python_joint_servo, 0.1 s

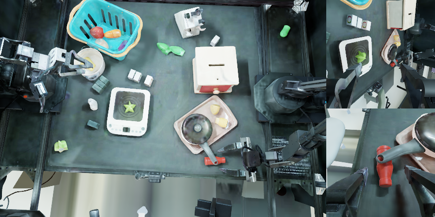R joints 79 14 56 -95 58 158, -248 -240 34, -9 87 -49, 99 11 1, 58. L joints 0 -61 60 1 38 90, 5 229 235, -2 -79 -61, -3 -61 79, 62. Camera -269 -26 942, 22 1 -98, 5 -100 0
right.servo_j([1.384, 0.252, 0.985, -1.650, 1.009, 2.750])
right.gripper.move(0.058)
left.servo_j([-0.008, -1.057, 1.040, 0.014, 0.669, 1.571])
left.gripper.move(0.062)

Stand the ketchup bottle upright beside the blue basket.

right.servo_j([1.358, 0.292, 0.971, -1.682, 1.009, 2.789])
